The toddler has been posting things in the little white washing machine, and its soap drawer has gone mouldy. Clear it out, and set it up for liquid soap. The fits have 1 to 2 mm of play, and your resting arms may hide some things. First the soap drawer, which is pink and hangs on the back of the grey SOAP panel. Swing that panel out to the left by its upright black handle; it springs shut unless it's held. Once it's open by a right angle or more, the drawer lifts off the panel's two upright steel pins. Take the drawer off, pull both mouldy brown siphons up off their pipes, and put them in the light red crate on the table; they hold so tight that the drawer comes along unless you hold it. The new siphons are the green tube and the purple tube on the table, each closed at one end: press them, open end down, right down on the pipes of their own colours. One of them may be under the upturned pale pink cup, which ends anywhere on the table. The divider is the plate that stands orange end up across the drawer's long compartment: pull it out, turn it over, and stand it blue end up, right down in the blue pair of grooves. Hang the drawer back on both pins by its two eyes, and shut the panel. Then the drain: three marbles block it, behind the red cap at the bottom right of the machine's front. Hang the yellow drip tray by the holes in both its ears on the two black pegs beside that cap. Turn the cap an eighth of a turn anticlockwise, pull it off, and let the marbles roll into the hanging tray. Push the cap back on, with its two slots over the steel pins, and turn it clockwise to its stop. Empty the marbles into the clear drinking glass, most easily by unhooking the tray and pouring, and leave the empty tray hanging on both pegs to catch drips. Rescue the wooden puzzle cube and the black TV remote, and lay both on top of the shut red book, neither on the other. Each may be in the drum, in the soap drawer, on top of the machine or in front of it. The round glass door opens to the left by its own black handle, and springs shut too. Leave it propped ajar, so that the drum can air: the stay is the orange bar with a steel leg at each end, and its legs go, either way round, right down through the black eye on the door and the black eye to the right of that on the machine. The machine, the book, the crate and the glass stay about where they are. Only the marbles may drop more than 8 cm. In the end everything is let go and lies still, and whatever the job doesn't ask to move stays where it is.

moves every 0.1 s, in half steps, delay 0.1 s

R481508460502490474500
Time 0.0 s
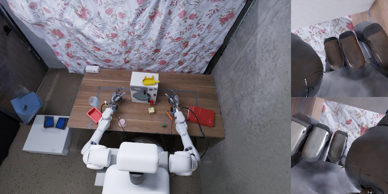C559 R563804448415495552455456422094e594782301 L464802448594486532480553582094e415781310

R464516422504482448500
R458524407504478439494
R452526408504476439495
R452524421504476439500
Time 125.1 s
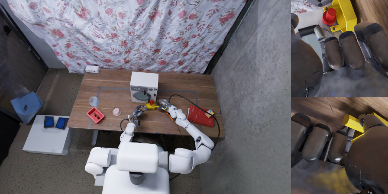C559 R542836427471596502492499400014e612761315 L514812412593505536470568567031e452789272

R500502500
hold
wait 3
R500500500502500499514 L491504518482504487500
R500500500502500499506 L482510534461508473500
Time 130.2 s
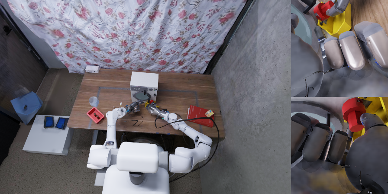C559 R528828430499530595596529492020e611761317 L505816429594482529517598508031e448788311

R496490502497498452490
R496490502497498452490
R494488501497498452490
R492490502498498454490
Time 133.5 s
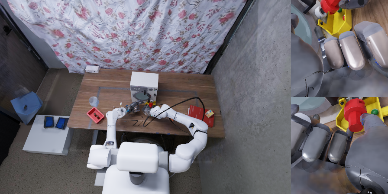C559 R526825420521538590588453499019e603747338 L505816429594482529517598508031e448788311

R507506496
R507504496
R505504497
hold
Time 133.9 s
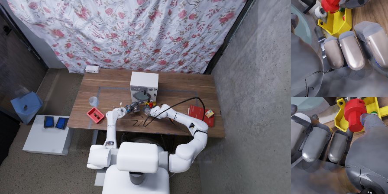C559 R527826420522538590588452499019e603747338 L505816429594482529517598508031e448788311

hold
hold
R502504512508498503490
R506508524519494506490
R507514519516494505490
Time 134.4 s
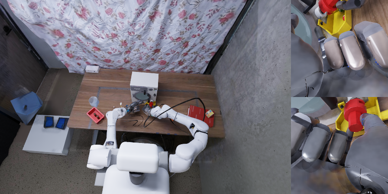C559 R527825423520534592589454497019e604748337 L505816429594482529517598508031e448788311

R505520509511496503490
R501510511506498503490
R506508511
R505502509506500499490
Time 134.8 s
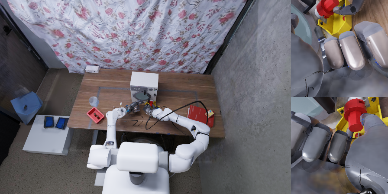C559 R528827426517527595590456496019e606749334 L505816429594482529517598508031e448788311

R502498508512500498490
R499502503511500499490
R499502507506500499490
R500502509504500500490
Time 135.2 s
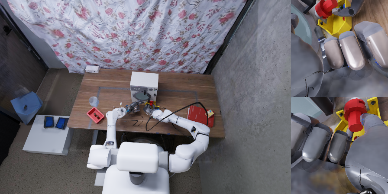C559 R528827427517522596589456494019e606750333 L505816429594482529517598508031e448788311

R501502511506500499490
R499502507
hold
R500500504
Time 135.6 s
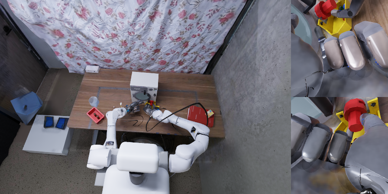C559 R528828428517519597589455493019e606751333 L505816429594482529517598508031e448788311

R500500504
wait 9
R502500508
R501500511
R501500511501500524490
R500500509500502547490
R503502501497502556504
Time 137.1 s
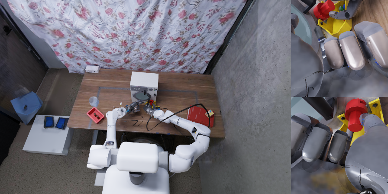C559 R528828430515521597594466493017e608752330 L505816429594482529517598508031e448788311

R503502501497502556500
R503502501497502556500
R500502500497502556500
R500500500499500550500
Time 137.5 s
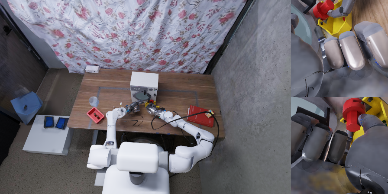C559 R528828429506528596600505492015e613755321 L505816429594482529517598508031e448788311

R498498501501500545500
R496498502500500543500
R496496502503500544500
R499494503504500525500
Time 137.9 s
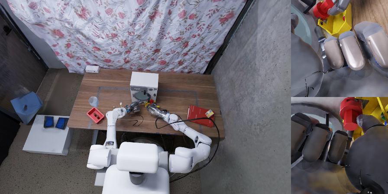C559 R528829429497530595594533492011e610761318 L505816429594482529517598508032e448788311

R503492505504500507500
R505488509
R505488509
R505488509
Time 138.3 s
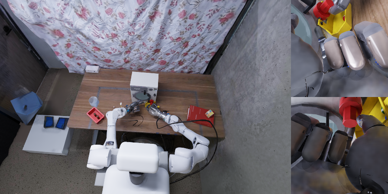C559 R527830428493529595590544493010e608765317 L505816429594482529517598508032e448788311

R505488509
R505488509
R505488509
R505488509
R505488509
R505488509
R505488509
R505488509
R505488509503502501512
R505488509503502501512
R505488509503502501505
R505490509
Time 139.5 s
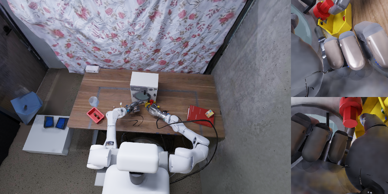C559 R527830428493529595590544493017e608765317 L505816429594482529517598508032e448788311

R504492507
R504492507
R504492507503502501514
R504494507503502501514
R498506496497498499507
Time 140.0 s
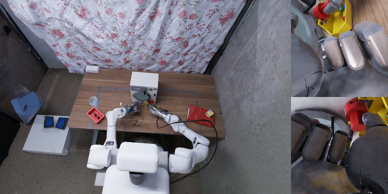C559 R528826431495526596589545493027e608765317 L505816429594482529517598508032e448788311

R494520485495498498500
R494514489
R495506494
R497504495497498477500
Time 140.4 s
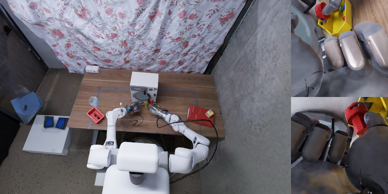C559 R528827430495527596589544492030e608765317 L505816429594482529517598508032e448788311

R498502496496498453500
R496486502496498445500
R491478505499498446500
R490482503499498446500
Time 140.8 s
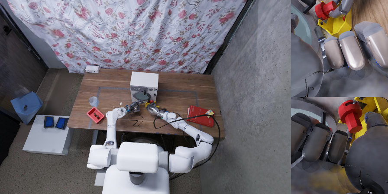C559 R529830429505531595599513491030e612757321 L505816429594482529517598508032e448788311

R492484502496498445500
R490482503496498445500
R487480505498496445500
R487484505499496469500
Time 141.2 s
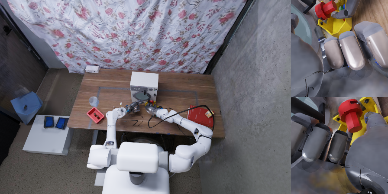C559 R529829429518530594596472491030e610751329 L505816429594482529517598508032e448788311

R488486504501498493500
hold
hold
hold
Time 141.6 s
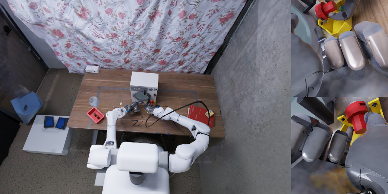C559 R527827430519529594593464492030e607750334 L505816429594482529517598508032e448788311

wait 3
R502508499501510511500
R502514499503520523500
R502514495501514515500
R504510495
R503500501500500500477
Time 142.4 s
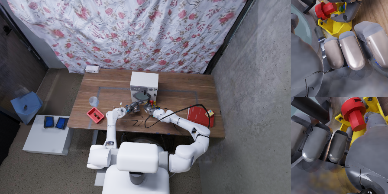C559 R528829429524530592595473484030e607752331 L505816429594482529517598508032e448788311

R502498504501500502477
R502498504501500502492
R499498503500500500492
R499498503500500500492
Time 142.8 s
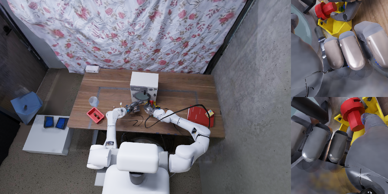C559 R528829429524530592595474484021e607752331 L505816429594482529517598508032e448788311

R499496503
R499492503
R497490504
R495486503
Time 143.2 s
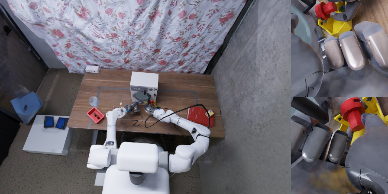C559 R528829429524530592595473484021e607752331 L505816429594482529517598508032e448788311

R496486505
R497486506
R497488508
R497488508
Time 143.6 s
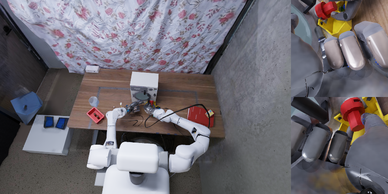C559 R528829429524531592595473484021e607752331 L505816429594482529517598508032e448788311

R497488508
R497488508
R497488508
R497488506
R497490506
R498492505
R497494504
R499496503
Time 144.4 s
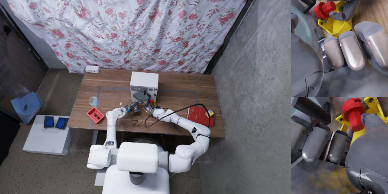C559 R528828429524531592595473484021e607752331 L505816429594482529517598508032e448788311

hold
hold
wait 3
R500500500501500511490
R502498499503500523490
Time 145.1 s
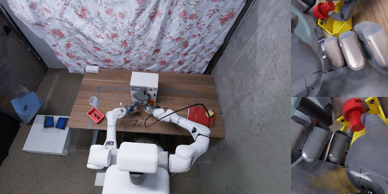C559 R527828430524530592595473484021e607752331 L505816429594482529517598508032e448788311

R504500498503500532490
R502502499502500535490
R504504498503502537490
R504504498502502538490
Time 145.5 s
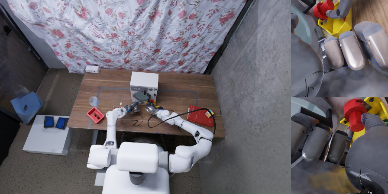C559 R527827430516532593599496484021e612753325 L505816429594482529517598508032e448788311

R504504498500502522490
R504504500499500507490
R502504499
hold
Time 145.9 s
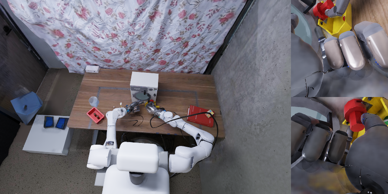C559 R527827430512533593598509484021e613756321 L505816429594482529517598508032e448788311

hold
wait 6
R500502500501502520490
R500504500502502539490
R502504499503500546490
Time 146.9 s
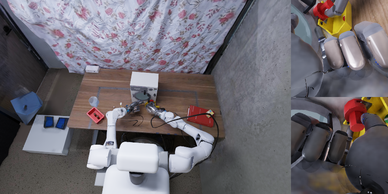C559 R527827430509534594597519484021e612757319 L505816429594482529517598508032e448788311

R502506499505500545490
R502506499504502543490
R502506499502502539490
R500506500500502522490
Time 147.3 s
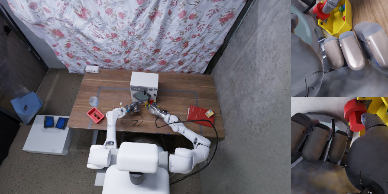C559 R528827430498532595586550485021e609765316 L505816429594482529517598508032e448788311

R500506500499502507490
hold
hold
hold
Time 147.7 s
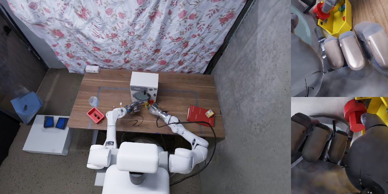C559 R527827430496531595582555485021e606767315 L505817429594482529517598508032e447788310

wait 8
R499502498500500500514 L504490473523514510500
R499502498500500500505 L505480445544530520500
R500504500498500501514 L509486426549538524500
R497510495497498499511 L512488424549538524500
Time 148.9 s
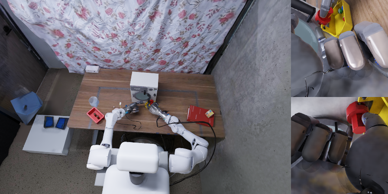C559 R528826431497531595582556485026e607767314 L505813424598485513511596527032e437788305

R493510456498500496506 L515486429550536526500
R492508423 L517486433551536528500
R489522393499518485500 L520488442549534529500
R492524421499520485500 L514496466525520518500
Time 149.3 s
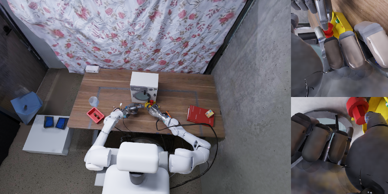C559 R529826423503530595583552481032e610767310 L507809411599505486504581558032e420785299

R480522405496524484500 L517496468526518520500
R494516437499522485500 L512496480521514514500
R486520408498526483500 L518492479528516519500
R496528389499542469500 L524496476542520532500
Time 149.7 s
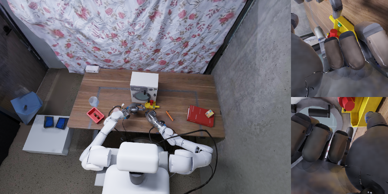C559 R528829410524527593585541466032e611768302 L510808406595522477502569572032e414782300

R481534363497544468496 L536490479548520540500
R479538360497546468500 L542494485546518541500
R483526412497526481500 L547498491545518544500
R482518462495504498500 L546504498545516547500
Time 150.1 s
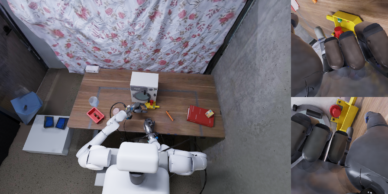C559 R528833388557516580577523441032e604777294 L515809403580556479495542591032e409779304

R500506496 L551508507539514549500
R501504497 L554512512536514551500
R501504497 L560516520532514553500
R501504497 L565520525530514554500
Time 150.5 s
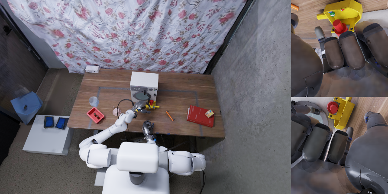C559 R527834385558516580577522440031e602779293 L523812406552585493493512599032e413776318

R501502497 L566528536525512557500
L565536543523508560500
L566536549523506562500
L565540552523508565500
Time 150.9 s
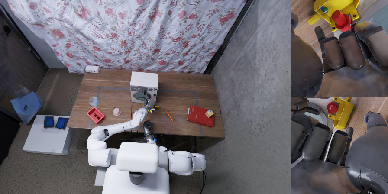C559 R527834385558516580577522439031e603779293 L534820414512599507498493600032e432771338

L561542556523506565500
L557540558523506565500
L533520537514504540500
L510500515506500512500
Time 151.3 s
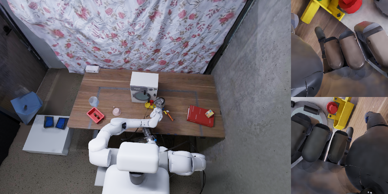C559 R527834385558517580577522440031e603779293 L546828424471593521508481598032e460762349

L497498506
hold
L504498498
hold
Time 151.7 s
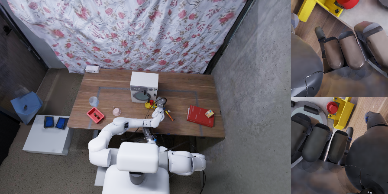C559 R527834385558517580577522440031e603779293 L546828425468592522508479598032e464761348

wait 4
L489524506503502501500
L476550510507502501500
L472556508
L475548504
L488522504
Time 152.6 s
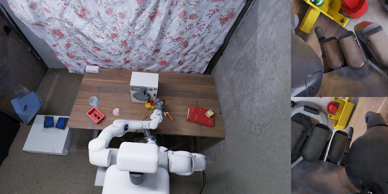C559 R527834385558517580577522440031e603779293 L544835427468591526509476597032e464764346

L495508503
L498502501500500500474
L498502501500500500474
L498502501500500500494
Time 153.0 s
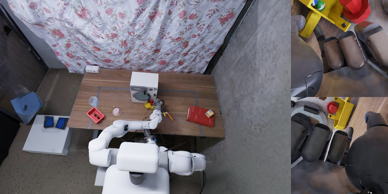C559 R527834385558517580577522440031e603779293 L543837427468591526509476597015e464765345

L498502501500500500495
L498502501500500500495
L500502500500500500495
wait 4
L497500495
L498498488
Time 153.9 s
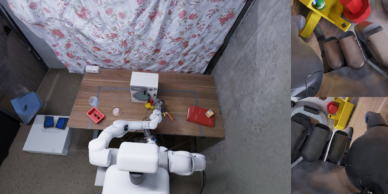C559 R527834385558517580577522440031e603779293 L543837427468591526509476597015e464765345

L499496476
L497496468
L496494457
L495494446
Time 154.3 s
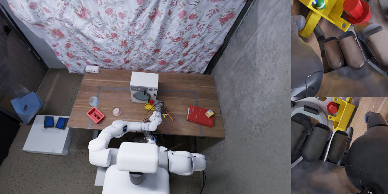C559 R527834385558517580577522440031e603779293 L542837422467591525508476597015e461765345

L481478451
L469462462
L452442482
L443430489
